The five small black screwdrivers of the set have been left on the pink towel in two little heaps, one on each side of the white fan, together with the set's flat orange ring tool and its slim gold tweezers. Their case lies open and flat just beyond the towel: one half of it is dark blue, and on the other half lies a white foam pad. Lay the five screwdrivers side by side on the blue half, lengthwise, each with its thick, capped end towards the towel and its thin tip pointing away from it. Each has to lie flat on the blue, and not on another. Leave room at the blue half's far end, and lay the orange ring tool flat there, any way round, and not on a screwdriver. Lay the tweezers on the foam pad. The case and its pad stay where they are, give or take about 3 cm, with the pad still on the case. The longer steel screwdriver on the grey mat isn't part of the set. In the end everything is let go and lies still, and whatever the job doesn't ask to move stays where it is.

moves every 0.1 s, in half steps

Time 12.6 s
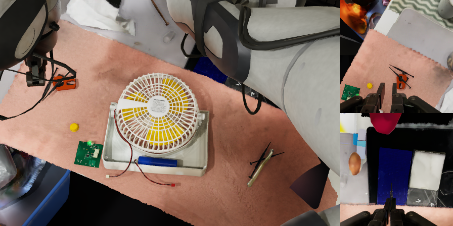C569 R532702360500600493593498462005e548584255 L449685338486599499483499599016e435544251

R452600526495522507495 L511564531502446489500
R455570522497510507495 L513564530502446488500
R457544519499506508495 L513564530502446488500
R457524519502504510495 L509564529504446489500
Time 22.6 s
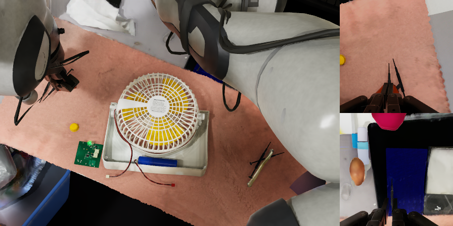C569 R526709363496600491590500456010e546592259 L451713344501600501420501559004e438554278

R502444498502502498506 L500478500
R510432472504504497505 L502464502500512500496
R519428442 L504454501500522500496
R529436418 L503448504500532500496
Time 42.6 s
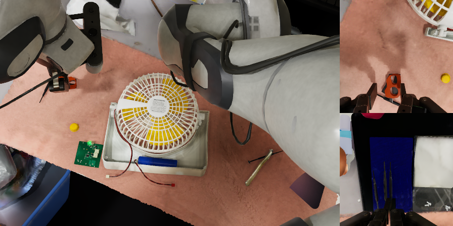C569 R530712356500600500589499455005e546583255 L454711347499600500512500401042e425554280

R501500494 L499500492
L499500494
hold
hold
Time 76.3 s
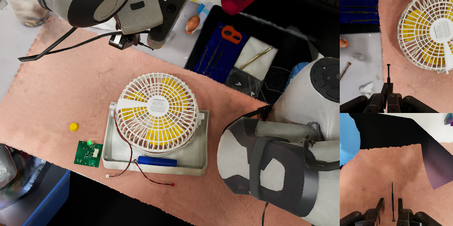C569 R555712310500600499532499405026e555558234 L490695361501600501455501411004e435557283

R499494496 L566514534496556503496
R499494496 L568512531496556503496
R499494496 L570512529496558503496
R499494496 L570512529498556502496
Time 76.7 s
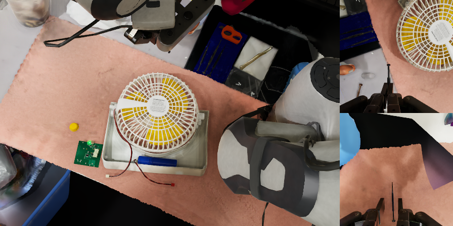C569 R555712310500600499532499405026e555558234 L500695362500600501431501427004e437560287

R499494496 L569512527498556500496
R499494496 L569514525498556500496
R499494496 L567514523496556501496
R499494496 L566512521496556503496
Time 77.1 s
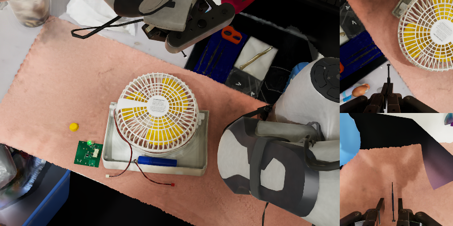C569 R555712310500600500532500405026e555558234 L510696362500600501413501450004e439563290

R499494496 L568512521498554502496e519546543
R499494494 L568512519498554502496
R499496494 L567512515498554502496
R501498492 L565512514498556502496
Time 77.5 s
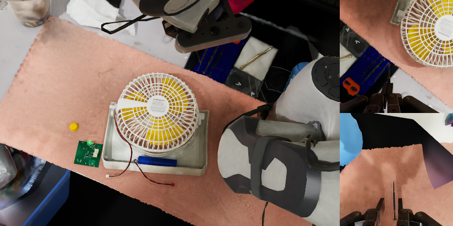C569 R555712310500600500532500405026e555557233 L520696361500600501403500476004e442567293

R501500492 L565514514498556500496
R501502492 L563516514498554500496
R499500496 L561526514498554500496
R500500498 L557536515498554500496
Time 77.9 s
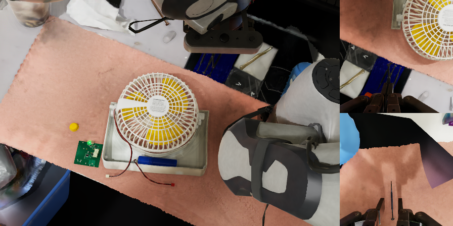C569 R555712309500600500532500405026e555557233 L529697358500600501400500505004e445570296

L548550518498554500496
L538560520498550500496
L524552524498536500496
L516550526498532500496
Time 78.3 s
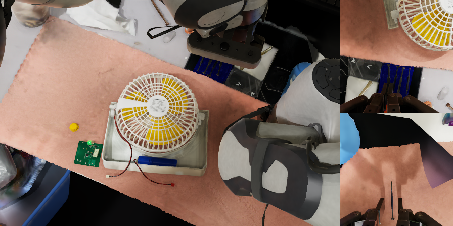C569 R555712309500600500532500405026e555557233 L534703357500600500404500529004e448576299

L511542529498528500496
L509538529498526500496
L507534529500522500496
L507528527500516500496
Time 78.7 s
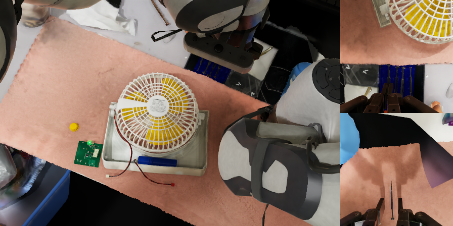C569 R555712309500600500532500405026e555557233 L534708357499600500409500541004e448579302

L506526525500510500496
L506526525
L507526527
L507528527
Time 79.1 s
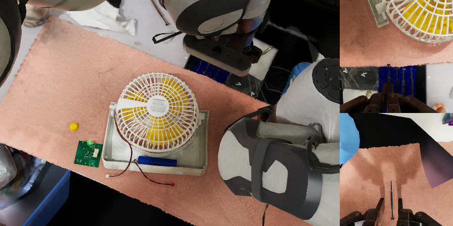C569 R555712309500600500532500405026e555557233 L535710357499600499410499544004e449581303

L505526528
L505522530
L505518530
L505514530
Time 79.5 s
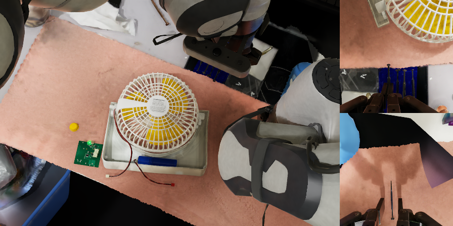C569 R555712309500600500532500405026e555557233 L535711357499600499410500544004e449582303

L503512530
L503512530
L502512526
L501510518
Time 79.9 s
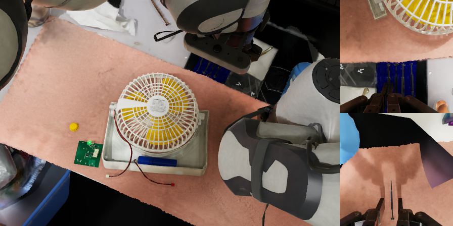C569 R555712309500600500532500405026e555557233 L536712360500600501410499544004e449584304

L499508508
hold
L495496497
L495492495
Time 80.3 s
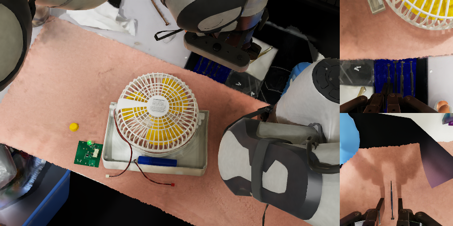C569 R555712309500600500532500405026e555557233 L536714361500600500410500544004e449586306

L497490494
L497492494
L497494496
L495496497
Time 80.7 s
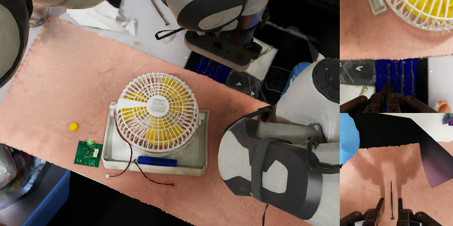C569 R555712309500600500532500405026e555557233 L536713361500600500410500544004e449586306

L495496497
L495496497
R498506502 L495496497500500500514
R496512503500498500500 L495496497500500500506
R497512505 L495498497500500500506
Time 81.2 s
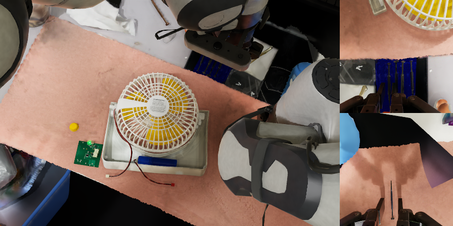C569 R555712309500600499532500405026e555557233 L536713361500600500410500544013e449586306

R497518505 L495498495500500500495
R499524504500498500500 L497500494
R501526504 L497500496
R503530506
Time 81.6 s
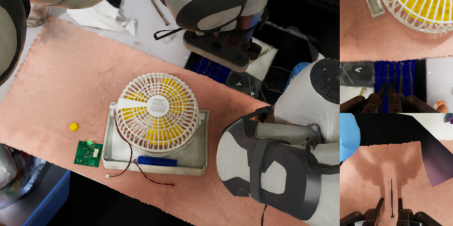C569 R554712309499600499533500406026e555557233 L535713360499600500410500544010e448585305

R503532506
R503534506
R503534508 L504502501
R503530508 L504502501
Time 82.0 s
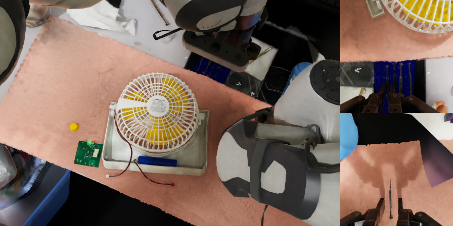C569 R554713308499600499534499406026e556558233 L535713360499600500410499544010e448585305

R504528510 L504502501
R502526512 L504502501
R502526512 L504502501
R502524512
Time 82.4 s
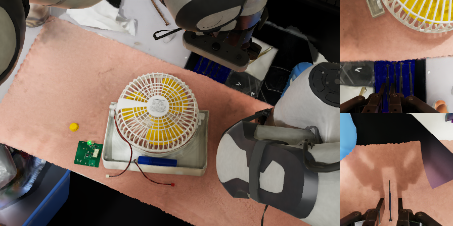C569 R554714308500600499534499406026e555558234 L535713361500600500410500544010e448585305

R502520510
R500512510
R500500500 L500500500
R500500500
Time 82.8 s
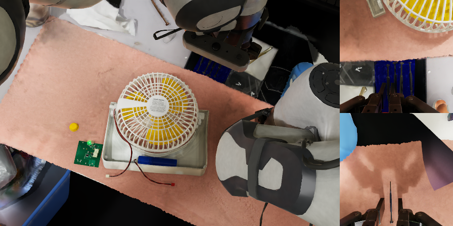C569 R554715309499600500534500406026e555559235 L535713361500600500410500544010e448585305

hold
hold
R500500500500500500474 L500494500
R500500500500500500474 L500488500
R500500498500500500476 L500482500
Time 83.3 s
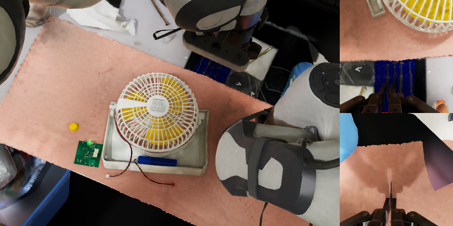C569 R554715309499600500534500406006e555559235 L535712361500600500410500544010e448585305

R500500498500500500493 L500480500
R500500498500500500495 L500480498
R500500498500500500495 L499482496
R500500498500500500495 L499486494
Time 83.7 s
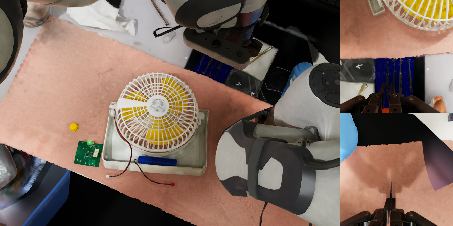C569 R554715309499600500534500406005e555559235 L535711362500600501410500544010e448584305

L499490492
L499492492
L497492492
L495494495
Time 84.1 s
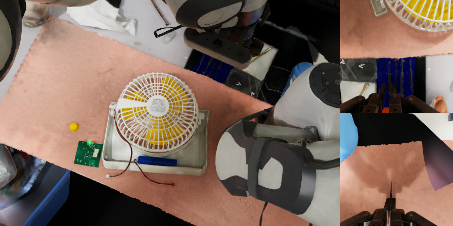C569 R554715309499600500533500406005e555559235 L536710361501600500410501543010e448584305

L495496497
L496496499
hold
hold
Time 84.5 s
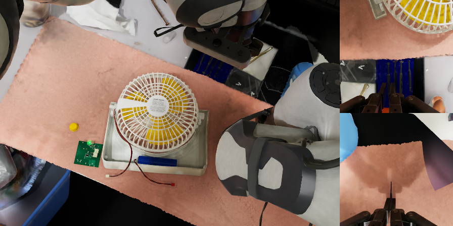C569 R554715309499600500533500406005e555559235 L535710361500600500410500544010e448583304

hold
hold
hold
L498472500500490500540
L496444501500478500540
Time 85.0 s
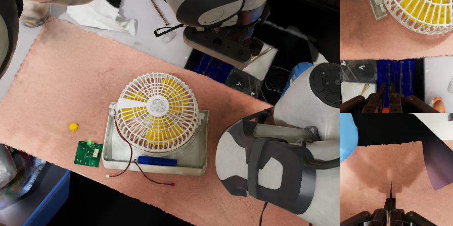C569 R554715309499600500533500406005e555559235 L535708360500600499409501542017e447582304

R500474498 L458418505502468502540
R500448498 L418404509502462502540
R497426507500492500495 L392422508503464504540
R494404513498482500495 L379446506503468504540
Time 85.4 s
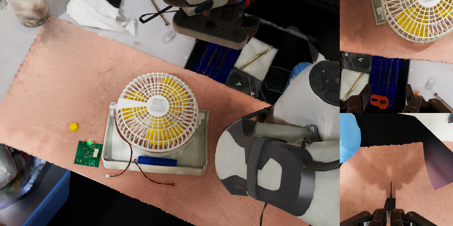C569 R554712310500600500535500406005e555558233 L526696362500600499404501528066e442574299

R491388520498474500495 L385470501503470504528
R495398519500478500495 L420486495504478499515
R494418535500476500495 L432490493504478497500
R492438550500474498495 L434488493504476497500
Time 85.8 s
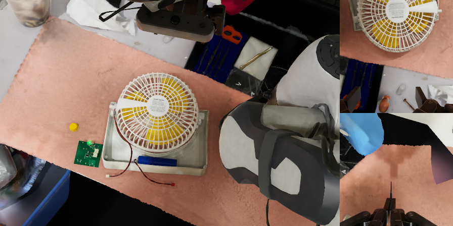C569 R551702314498600500545501411005e557554228 L510694362498600498402499517088e434566294

R489454567497470496495 L426484492506474497500
R492464562497476494495 L439482498506478497500
R492476572499474494495 L432478495508478497500
R491488581499472494495 L429476489508476497500
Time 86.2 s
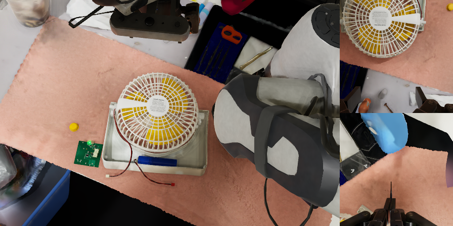C569 R547697322497600501556503417005e557555230 L499693360499600497400499508088e430561289

R490496589497470494495 L423474486508474497500
R497498578497476492495 L436476490508478499500
R498498584497476492495 L435474486508478499500
R496496586497474492495 L434474482508478499500
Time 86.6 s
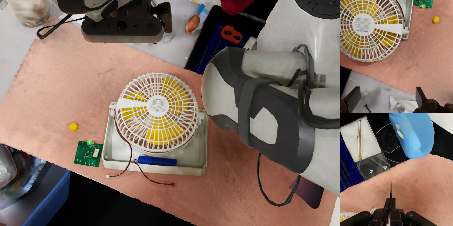C569 R543698331497600501566502425005e554559235 L487691357499600496400499497088e427556282

R493492592499472494495 L428472479508478497500
R499490581499476494495 L439474486508482499500
R500492583499476494495 L435474484510482498500
R500494585497474492495 L434472480510482498500
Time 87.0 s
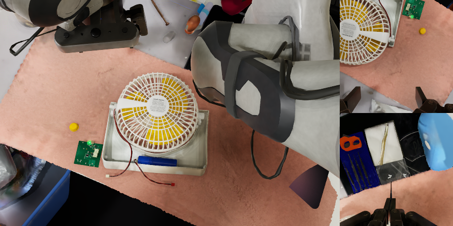C569 R540698341497600501575503434005e553565242 L476689352500600496401499486088e426551274

R497494594497472492495 L429470475510480498500
R502494583499476494495 L438472482510484500500
R506514574499476494495 L434470480511484502500
R510530563499476494495 L440468480511484502500
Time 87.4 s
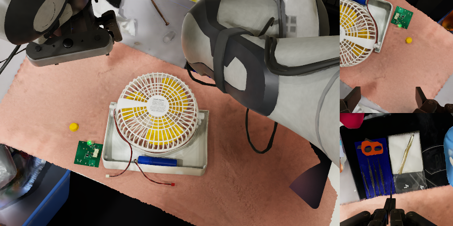C569 R536700350497600501583503444005e552571248 L465688346501600495403500476088e429547264

R513536555499476492495 L442470481511484502500
R514534550499478492495 L447470486513486504500
R515520544499484494495 L461472496513490504500
R518514536499490494495 L468474501512492502500
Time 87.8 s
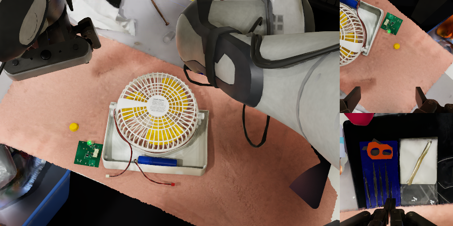C569 R535708354498600500588502452005e551578253 L457686340500600495405499468088e433544255

R521508529499494494495 L475476506512492502500
R522504523499498494495 L477478510510492500500
R522500521 L480478513510492500500
R522498521 L484478515510492500500
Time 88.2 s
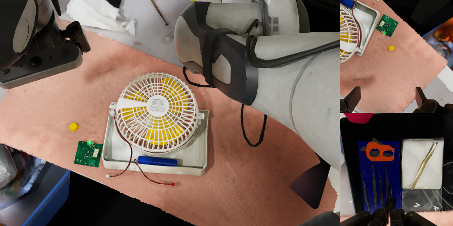C569 R535712355498600499588501453005e551581255 L453685338500600495407498463088e436544250

R522498521 L486478516510494500500
R522498523 L486478516510494500500e500496478
R522500523 L488478516510494500500e500496478
R522496523 L497480517510498500500
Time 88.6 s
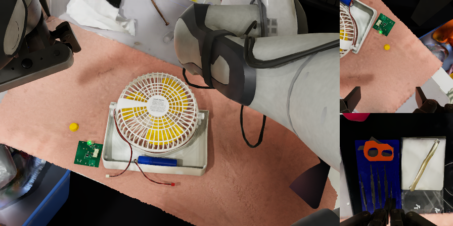C569 R535713355498600498588501453005e550582255 L450685337500600496409498459088e436543248

R522494523 L505480519510500500500
R522494523 L511480520510500500500
R522494523 L512480522510500500500
R522494523 L512482524510500500500
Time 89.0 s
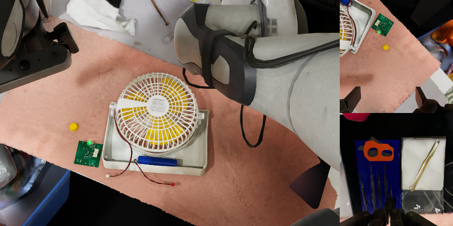C569 R535713355498600498588501453005e551582255 L449684336500600496409498459088e436543247

R522494523 L512482524510500498500
R520494521 L511484518508500499500
R514494514 L508488513
R505494507 L503494508
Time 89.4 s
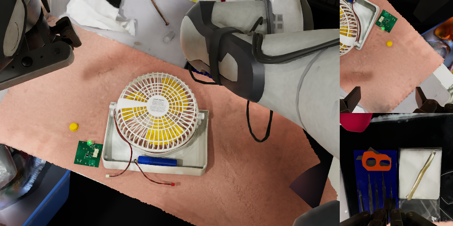C569 R538713358499600500589500454005e552583257 L451682339500600500408500460088e437543246

R498494500 L501498504
R495494495
R495494493
R499496492
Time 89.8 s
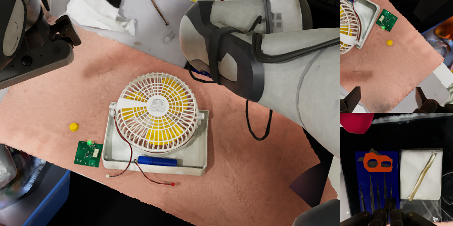C569 R537713358500600500588500453005e553584257 L450682339500600501409500459088e437543245

R501496494
R501496496
R501494496
R502494498
R502494498
R502494498
R502496498
R501496496
R502496498
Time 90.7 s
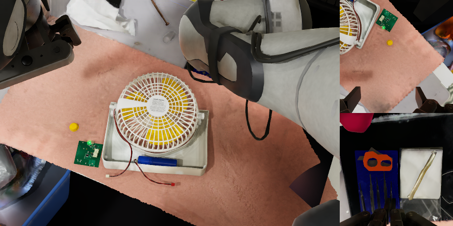C569 R537713358500600499588500453005e552584257 L450682339500600501409500459088e437543245

R502496498
R501498496
R501498496
R501500496
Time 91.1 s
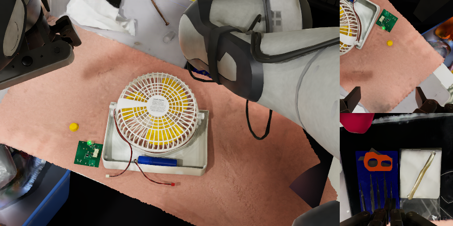C569 R537712358500600499588500453005e552583256 L451682339500600500409500459088e437543246

R501500496
R501502496
R501502496
R501502496
R504500497500496500495
R506500499500494500495
R506498499502494500495
R504498499502494500495
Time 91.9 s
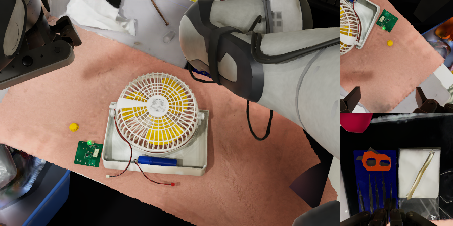C569 R538713358500600499589499453005e552583256 L451682339500600500409500459088e436543246

R504498499502494502495
R502500502502494502495
R503500504502494502495
R503500504
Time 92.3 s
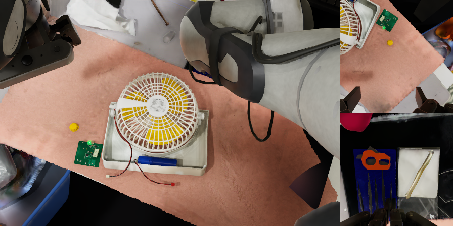C569 R538712357501600499589499455005e552583256 L450682339500600500409500459088e436543246

R503500504
hold
hold
hold
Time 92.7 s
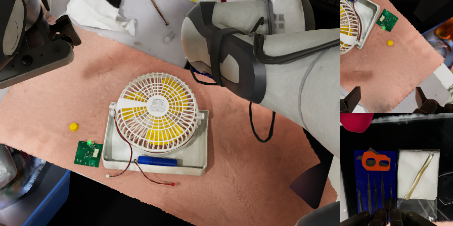C569 R539712358500600500590500456005e553583256 L450682339500600500409500459088e436543246

hold
R496500501
R494500501500500500514
R494500501500500500506
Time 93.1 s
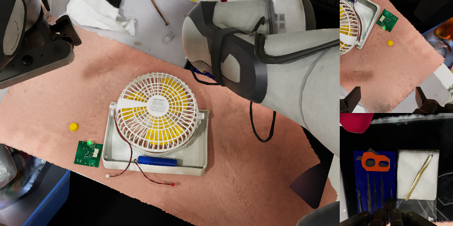C569 R539712358500600500590500456010e553582256 L451682339500600500409500459088e436543246

R496490501500500500506
R498482500500500500494
R500480500
R502484498
